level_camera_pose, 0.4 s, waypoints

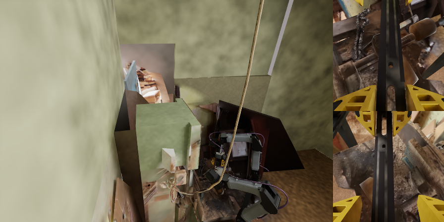R 416 951 929, -29 68 -67, -94 -5 35, 54. L 381 978 817, 27 58 77, 94 2 -35, 26. Camera 1201, 0 44 90, 100 0 0
R604738482471568433406495535054 L595744454527558577594502465026

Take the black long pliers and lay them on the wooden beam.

R605738480473565429407501535054 L596746454528560575594498466000
